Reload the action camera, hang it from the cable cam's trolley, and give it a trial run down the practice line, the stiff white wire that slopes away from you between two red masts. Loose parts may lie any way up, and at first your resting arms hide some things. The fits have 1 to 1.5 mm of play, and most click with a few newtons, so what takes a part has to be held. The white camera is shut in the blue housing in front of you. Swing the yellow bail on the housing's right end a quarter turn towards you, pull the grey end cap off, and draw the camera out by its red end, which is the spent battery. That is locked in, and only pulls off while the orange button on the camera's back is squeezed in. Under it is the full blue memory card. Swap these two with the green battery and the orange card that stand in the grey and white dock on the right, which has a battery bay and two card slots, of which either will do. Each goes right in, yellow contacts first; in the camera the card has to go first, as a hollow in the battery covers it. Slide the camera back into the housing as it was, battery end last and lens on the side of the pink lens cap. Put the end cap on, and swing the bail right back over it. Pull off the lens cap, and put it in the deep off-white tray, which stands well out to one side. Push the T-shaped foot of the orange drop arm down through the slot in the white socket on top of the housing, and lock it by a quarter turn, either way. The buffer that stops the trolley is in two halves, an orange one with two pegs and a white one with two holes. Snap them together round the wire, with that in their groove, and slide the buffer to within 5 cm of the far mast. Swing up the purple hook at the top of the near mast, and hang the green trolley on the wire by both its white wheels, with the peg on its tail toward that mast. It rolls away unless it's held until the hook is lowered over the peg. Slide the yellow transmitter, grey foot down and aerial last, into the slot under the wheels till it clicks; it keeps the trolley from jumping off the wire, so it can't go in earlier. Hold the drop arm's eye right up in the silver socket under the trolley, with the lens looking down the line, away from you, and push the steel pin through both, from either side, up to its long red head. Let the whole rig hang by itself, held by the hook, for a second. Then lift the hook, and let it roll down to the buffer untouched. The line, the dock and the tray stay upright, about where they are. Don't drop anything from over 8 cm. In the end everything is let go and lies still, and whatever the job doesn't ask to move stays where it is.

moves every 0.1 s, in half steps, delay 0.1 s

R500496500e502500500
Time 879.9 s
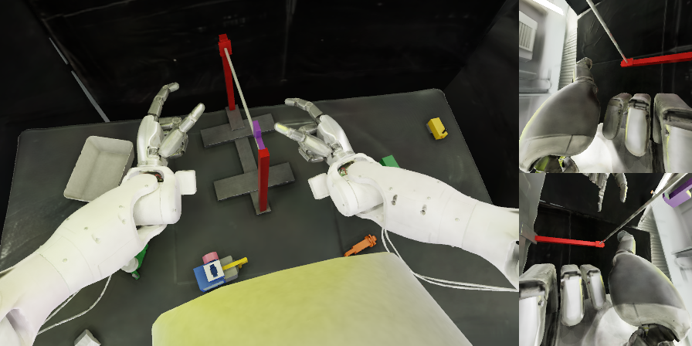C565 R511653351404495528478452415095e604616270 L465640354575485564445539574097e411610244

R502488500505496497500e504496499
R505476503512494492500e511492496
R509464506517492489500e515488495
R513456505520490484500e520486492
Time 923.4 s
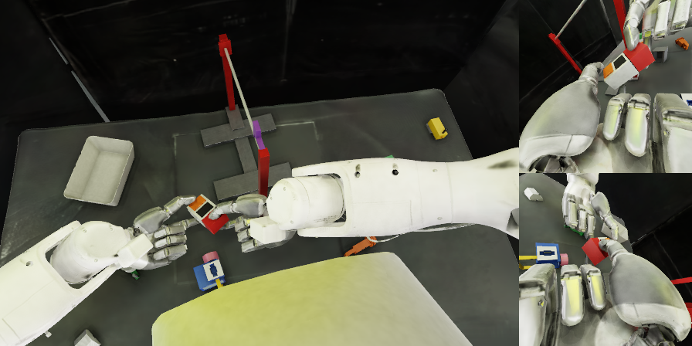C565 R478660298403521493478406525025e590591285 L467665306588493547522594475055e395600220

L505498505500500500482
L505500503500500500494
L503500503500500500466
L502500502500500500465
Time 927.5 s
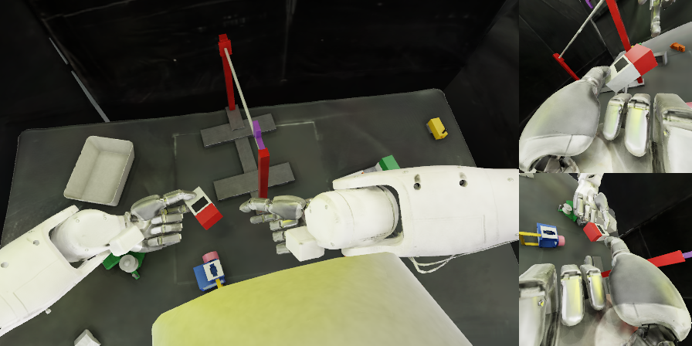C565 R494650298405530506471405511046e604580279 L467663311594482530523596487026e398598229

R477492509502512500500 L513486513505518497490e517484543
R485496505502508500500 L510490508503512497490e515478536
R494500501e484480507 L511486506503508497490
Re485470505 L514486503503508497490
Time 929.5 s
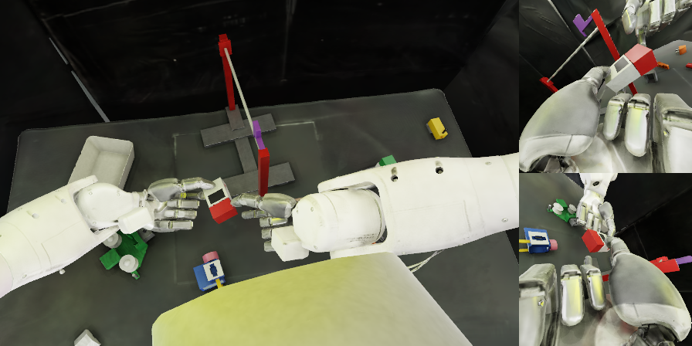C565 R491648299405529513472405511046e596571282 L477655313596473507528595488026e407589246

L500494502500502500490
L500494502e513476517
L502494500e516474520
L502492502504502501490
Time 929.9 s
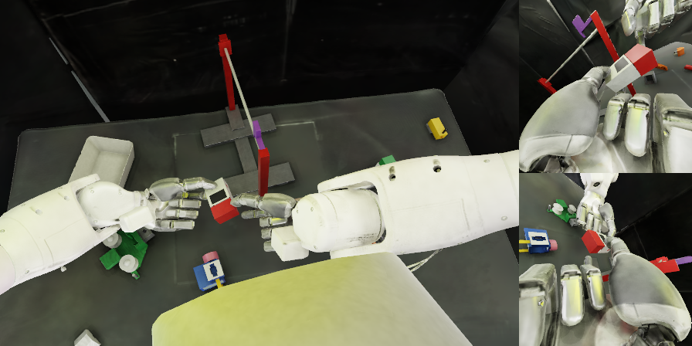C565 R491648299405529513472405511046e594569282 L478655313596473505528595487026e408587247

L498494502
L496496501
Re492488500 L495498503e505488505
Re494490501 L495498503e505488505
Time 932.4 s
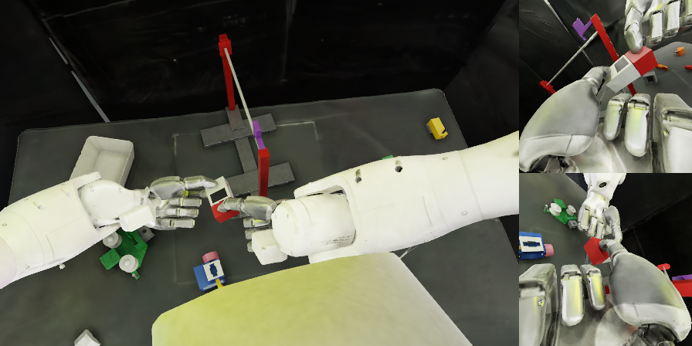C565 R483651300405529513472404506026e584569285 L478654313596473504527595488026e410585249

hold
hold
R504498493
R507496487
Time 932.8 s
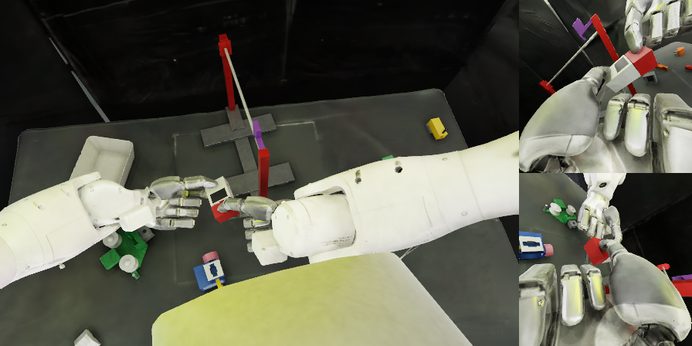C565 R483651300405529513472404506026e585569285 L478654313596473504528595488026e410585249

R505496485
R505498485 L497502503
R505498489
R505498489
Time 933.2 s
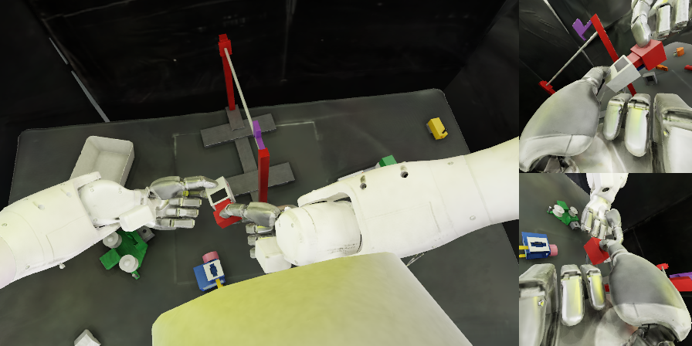C565 R484651297405529513472404505026e586569285 L478654313596473504527595488026e410585249

R505498489
R504498491e496488499
R504498493e494486499
R502498492
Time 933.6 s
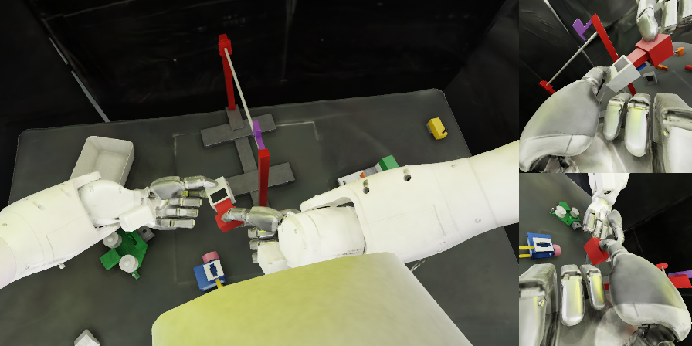C565 R485650295405529513472404505026e586568285 L478654313596473504527595488026e410585249

R501500494
R501500494
R503498495
R503498495
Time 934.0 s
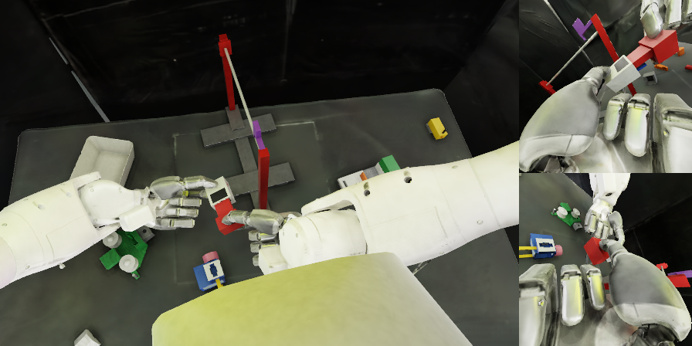C565 R486650294405529513472404505026e586567285 L478654313596473504527595488026e410585249

R501498494
R502500492
R504500493
R503500495e496490499
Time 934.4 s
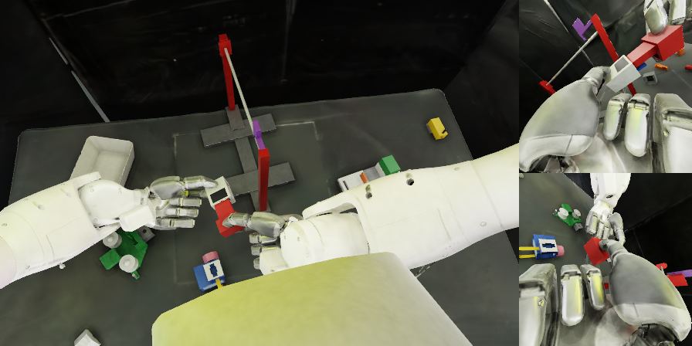C565 R486650292405528513472404505026e586567284 L478654313596473504527595488026e410585249

R503500495e494488499
R502498492
R501498494
hold
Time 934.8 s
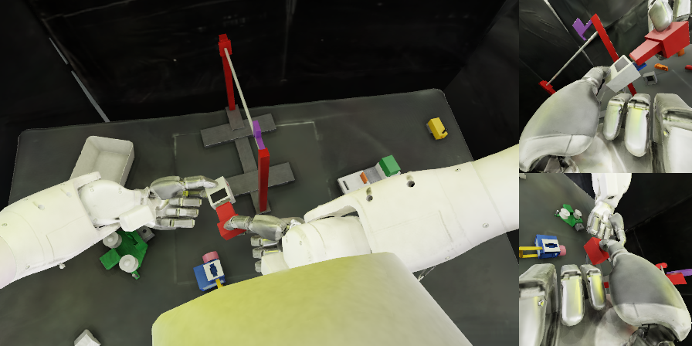C565 R487650291405529513472404505026e586565284 L478654313596473504527595488026e410585249

hold
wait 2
R530474505
R559448509
R570438515
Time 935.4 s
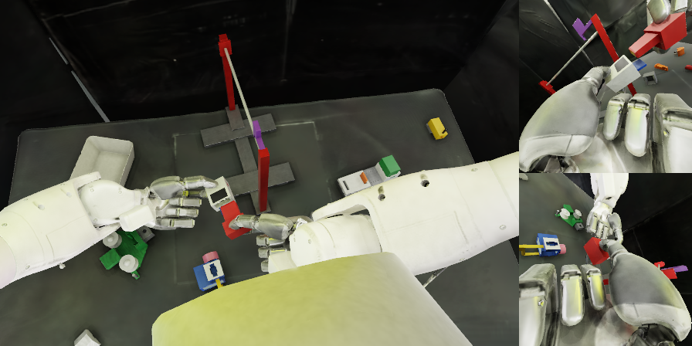C565 R491646291405529513472404505026e591562281 L478654313596473504527595488026e410585249

R570436515
R568436515
R568436515
R568436515
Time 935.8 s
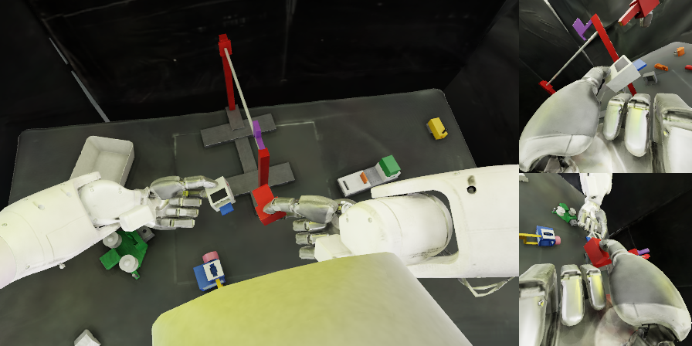C565 R506633294405529513472404505026e608554267 L478654313596473504527595488026e410585249

R569436513
R539462507e549520453
R510488500e521522490
Re510520502
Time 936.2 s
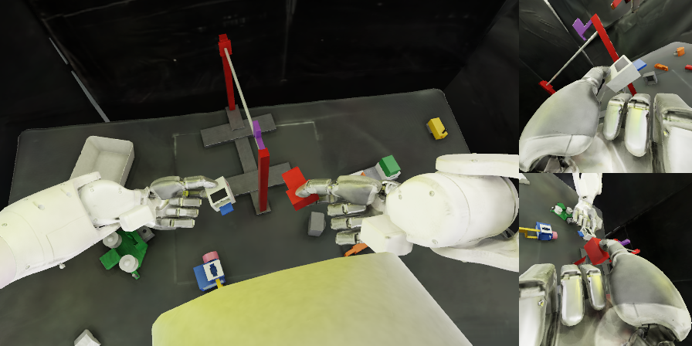C565 R516623297405529512472404506026e619553254 L478654313596473504527595488026e410585249

Re510520502
Re510520502
R508514508498504498490e497498505
R532556532492518488490e484496519
R572612555485534474490e467496540
R621664564482546459490e451498555
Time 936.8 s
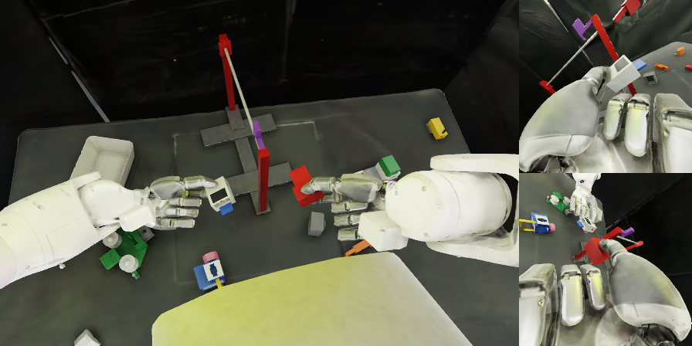C565 R522632302409536520466407513026e616553257 L478654313596473504527595488026e410585249

R670692558484550443490e438506568
R719698540490546426490e426518576
R754676519495538413490e419532578
R767632504498524407490e416546574
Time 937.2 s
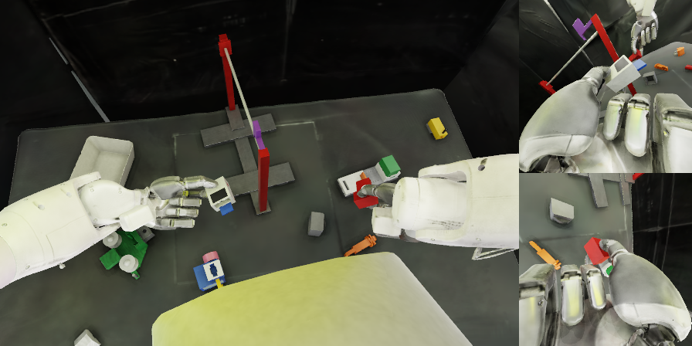C565 R561671313446573542437432538026e603555271 L478654313596473504527595488026e410585249

R754580501502510408490e416554563
R718534507505498413490e423560553
R667504514504490427490e434558541
R615490517502488445490e449546528
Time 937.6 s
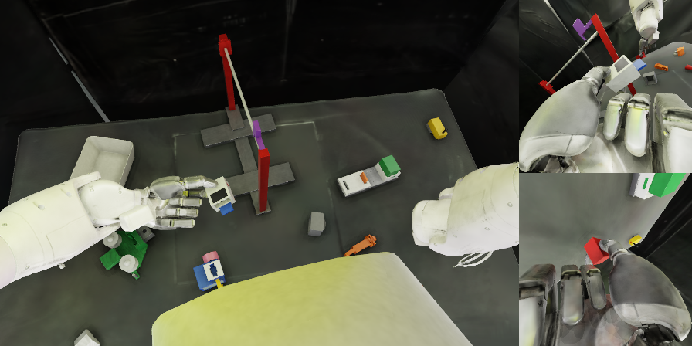C565 R612686314503588547411482541026e588565284 L478654313596473504527595488026e410585249

R563488514501490467490e468528514
R521494507501496488490e489510506
R502500500
R500500500
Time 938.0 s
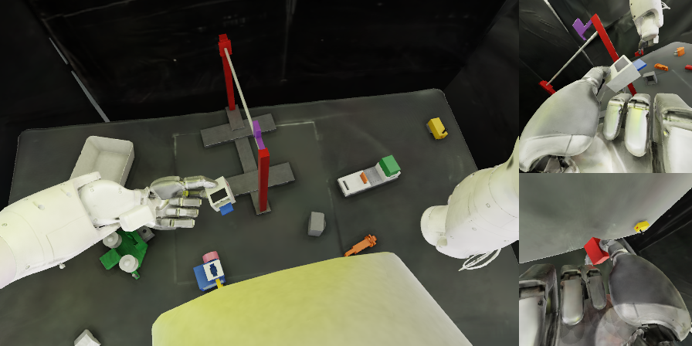C565 R624684316519586548407500537026e581571287 L478654313596473504527595488026e410585249

hold
hold
R500508500
R500518500
R500520498e463524510
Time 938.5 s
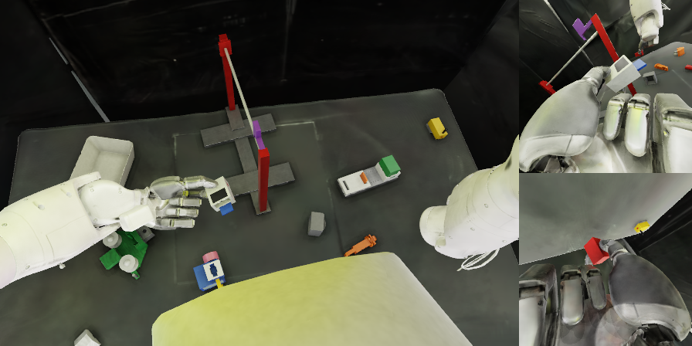C565 R624686316519586548407500537026e581572287 L478654313596473504527595488026e410585249

R500520498e450524512
R498520502498498502490
R500520500
R500520500e462526506
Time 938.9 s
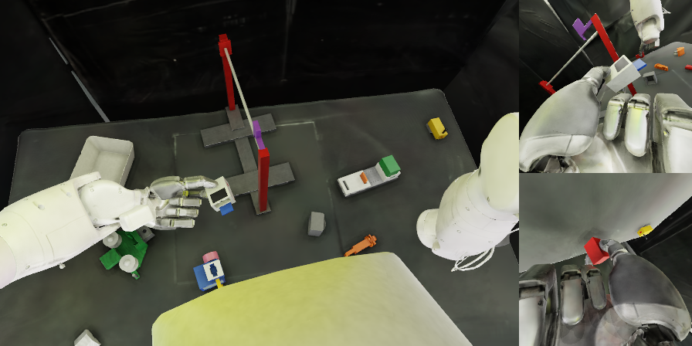C565 R624690316518586547407500537026e575577289 L478654313596473504527595488026e410585249

R500520500e449532507
R498516502
R500512500
R500506500498500500514e479512502
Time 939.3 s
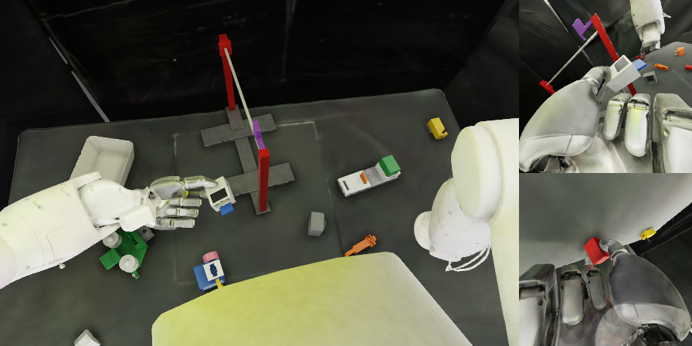C565 R624693316518586547407500536026e569581289 L478654313596473504527595488026e410585249

R500502500498500500507e477508501
R498500502500500500507
hold
hold
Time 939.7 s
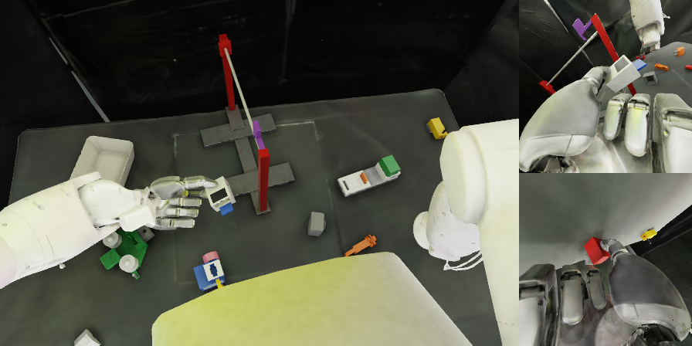C565 R624694316518587547407500537029e566583290 L478654313596473504527595488026e410585249

hold
R500500500500500500513
R500500500500500500513
R500500500500500500508
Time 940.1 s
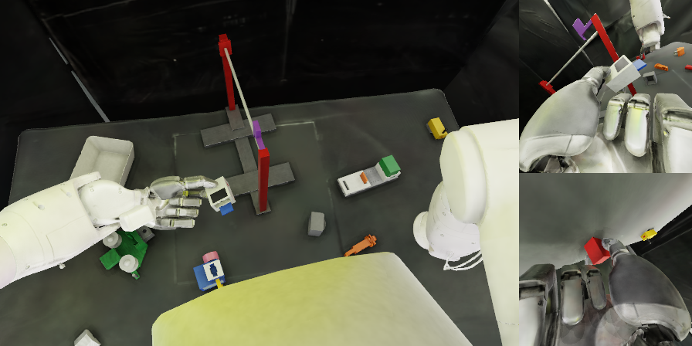C565 R624694316518587547407500537037e566583290 L478654313596473504527595488026e410585249

hold
hold
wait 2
R497490495
R496480489
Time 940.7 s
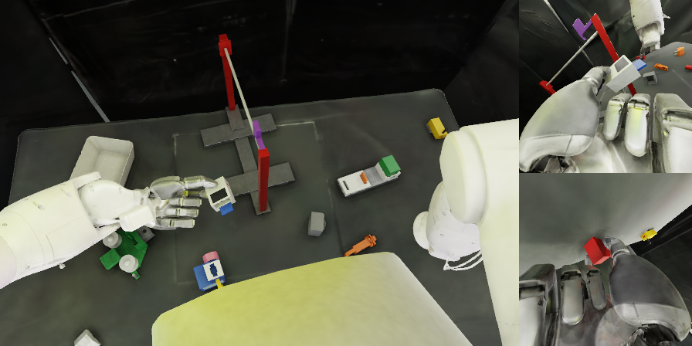C565 R624694316518587547407500537041e566582290 L478654313596473504527595488026e410585249

R496478489
R496478491e476484499
R497476495e474484498
R497476497
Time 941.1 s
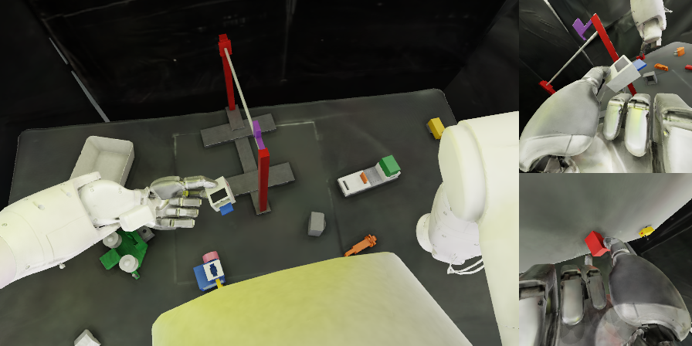C565 R623689314518587547407500537041e564578289 L478654313596473504527595488026e410585249

R498448500
R500418502
R499446504
R500486502
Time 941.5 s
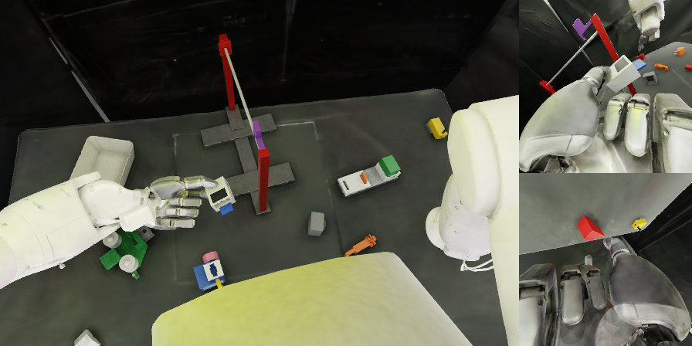C565 R623678314518587547407500537041e561569287 L478654313596473504527595488026e410585249

hold
hold
R481506486496502507500e511484496
R424516453485506530500e534448487
R352514428477502550500e558414470
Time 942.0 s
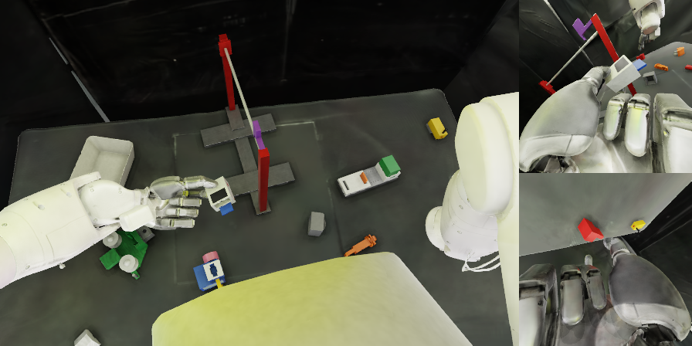C565 R618678311514589544408496538041e563564286 L478654313596473504527595488026e410585249

R302492430475492560500e573402455
R305466445482484555500e571412448
R368462469492486535500e547444461
R447482490497494514500e518480483
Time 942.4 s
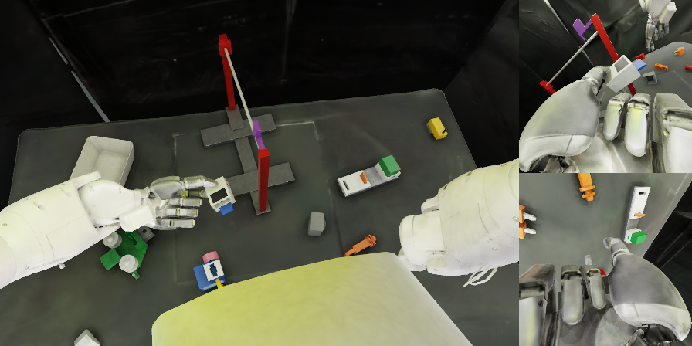C565 R581675297476593528412467534041e575547278 L478654313596473504527595488026e410585249

R490496498
hold
hold
hold
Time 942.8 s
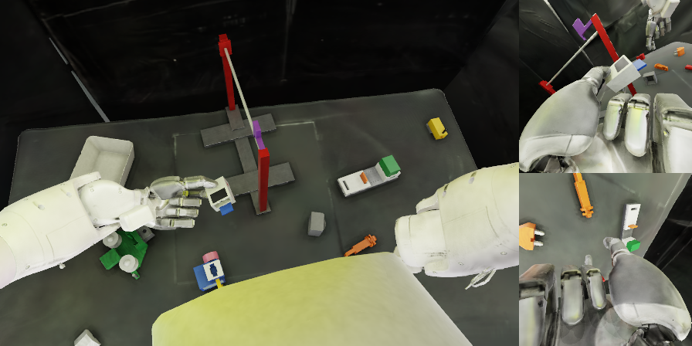C565 R578674296472592527413464534041e577545277 L478654313596473504527595488026e410585249

R489504502500498502500e502504502
R457512499498492510500e507512508
R417522496496488520500e512524513
R381526492495484530500e519534516
R353520490494480538500e524542520
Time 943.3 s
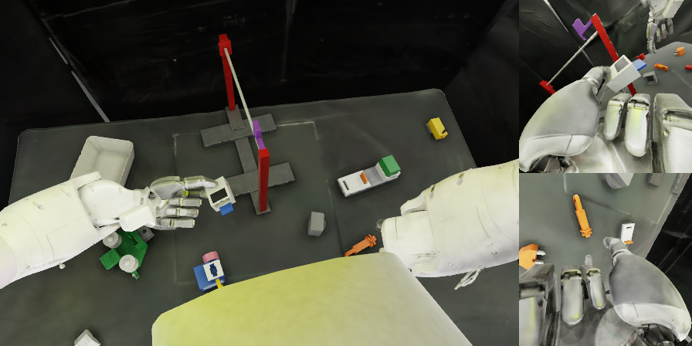C565 R564677296461589523415455528041e579549278 L478654313596473504527595488026e410585249

R332506490494480544500e529548519
R324488492497482549500e533554518
R325468496499484551500e534556514
R337448505501486549500e535554510
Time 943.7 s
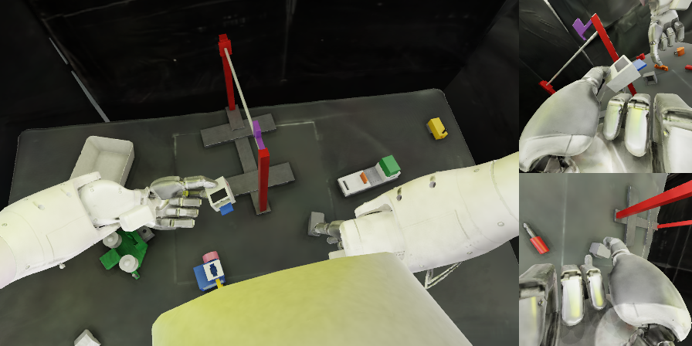C565 R528676294431571513431429518041e585559282 L478654313596473504527595488026e410585249

R356432513506490548500e534552505
R378424522507494544500e532548503
R406424528506498538500e529544500
R432430528506500530500e525536497
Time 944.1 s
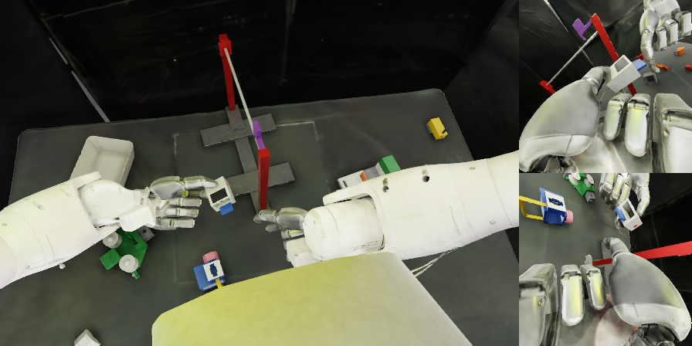C565 R499661298410543510458410510041e592569283 L478654313596473504527595488026e410585249

R456446523505500522500e519526498
R476468515503502513500e511514498
R490488506e504506499
hold
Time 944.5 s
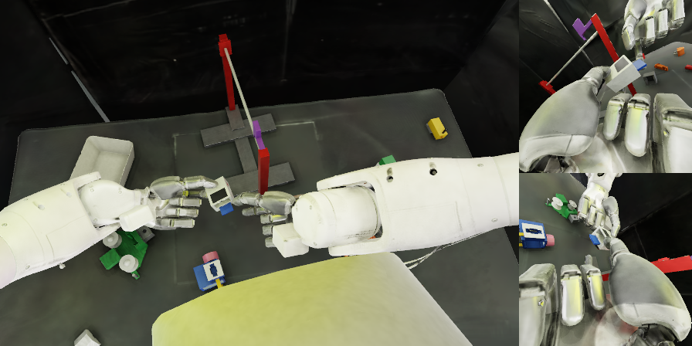C565 R491652302405529511471405508041e595574283 L478654313596473504527595488026e410585249

hold
hold
hold
R496502501502500500479
R492504500502500500479
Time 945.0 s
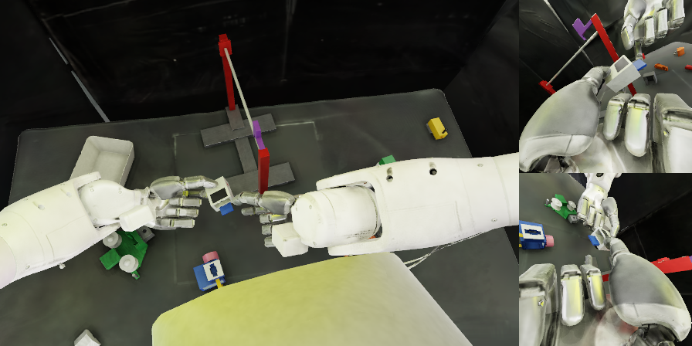C565 R490652302405529511472404507037e595574283 L478654313596473504527595488026e410585249

R488504499502498500491
R485504501
R485504501504500501500e478492507
R485506501e476492507
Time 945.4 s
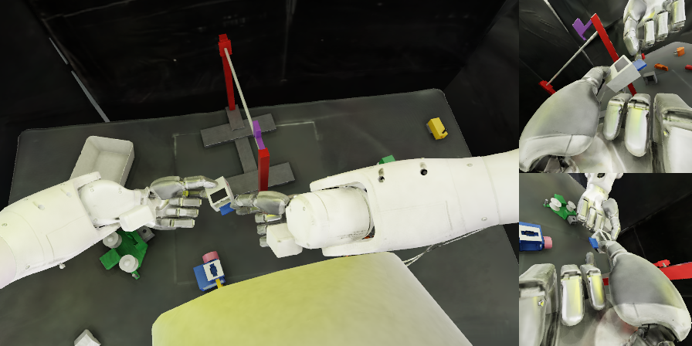C565 R488653302405529511472404506020e593575284 L478654313596473504527595488026e410585249

R484504500
R484504500
R485504501
R492502500
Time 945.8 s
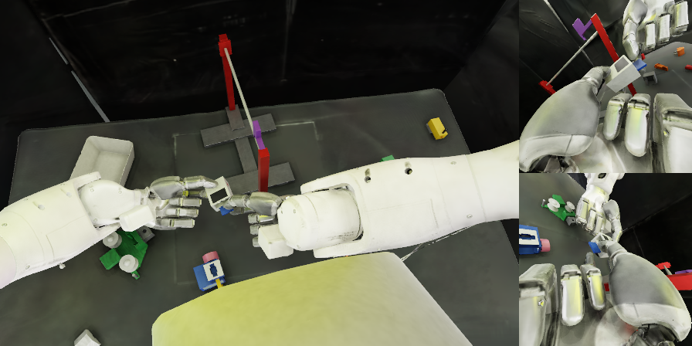C565 R485653303405528512472404505020e589575285 L478654313596473504527595488026e410585249

R494502501500500500491
R492504500500500500491e483490504
R494502501500500500484e485488503
R498498502502500500489
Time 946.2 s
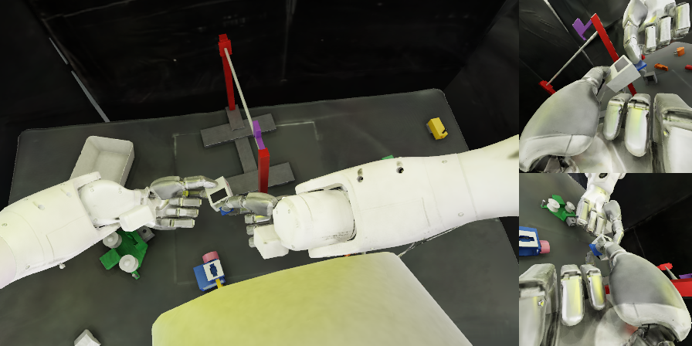C565 R483654303405528512472404505007e587574286 L478654313596473504527595488026e410585249

hold
hold
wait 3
R501500496
R502498492
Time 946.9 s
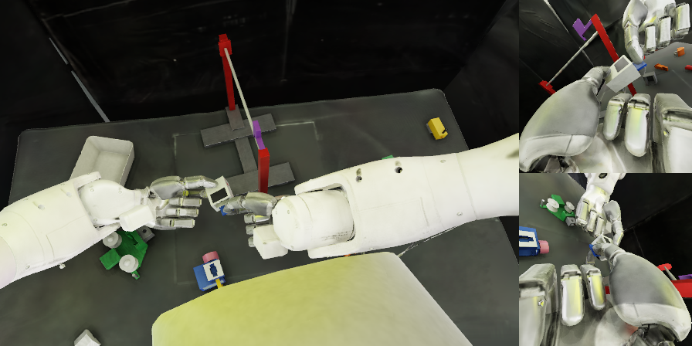C565 R483654303405528512472404504002e586574286 L478654313596473504528595488026e410585249

R502498490
R504498493
R504498493
R501498494
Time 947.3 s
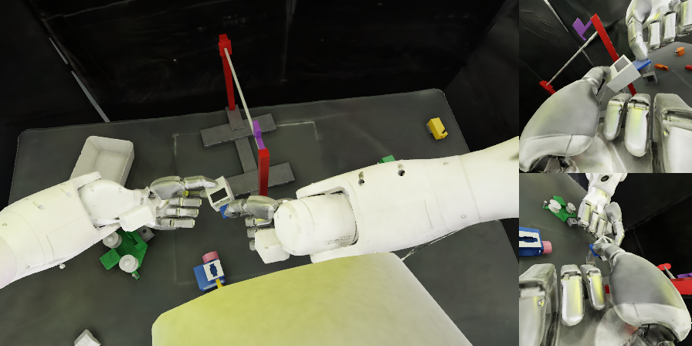C565 R484654301405528512472404504002e587573286 L478654313596473504527595488026e410585249

R501498496e492486500
R501498494e492484500
R501498494
R501498494
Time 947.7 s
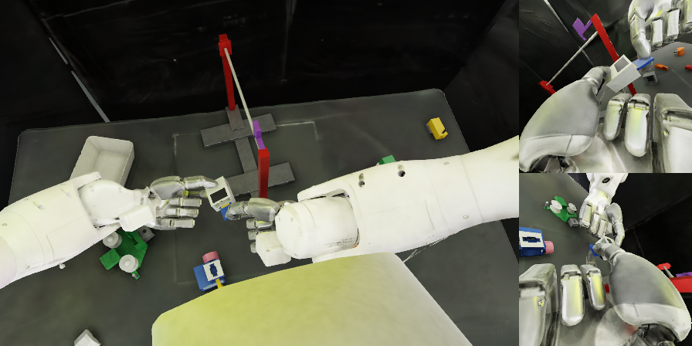C565 R484653300405528512472404504002e586572286 L478654313596473504527595488026e410585249

R501498494
R502500492
R504500493
R504500493
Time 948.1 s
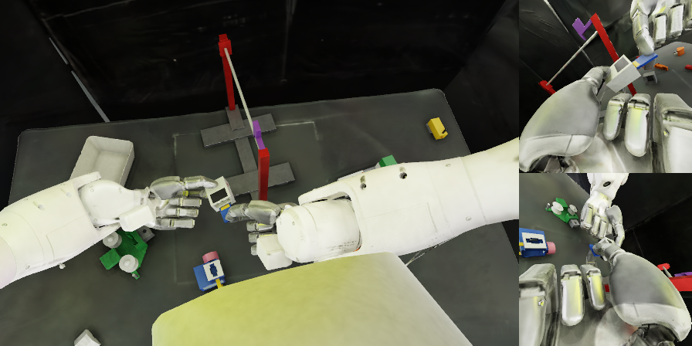C565 R485653299405528512472404504002e587572285 L478654313596473504527595488026e410585249

R503500495
hold
Re494490499
Re494490501
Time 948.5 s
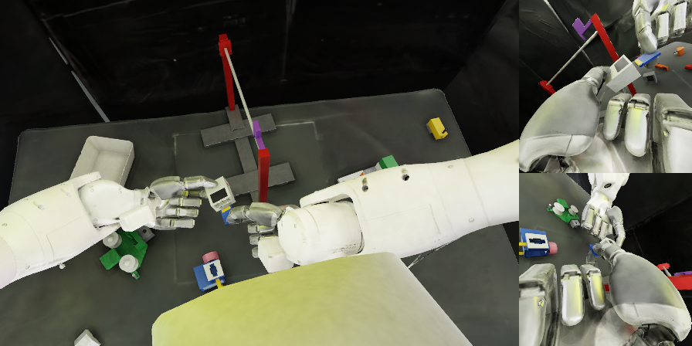C565 R485653298405528512472404504002e587572285 L478654313596473504527595488026e410585249

hold
hold
hold
hold
hold
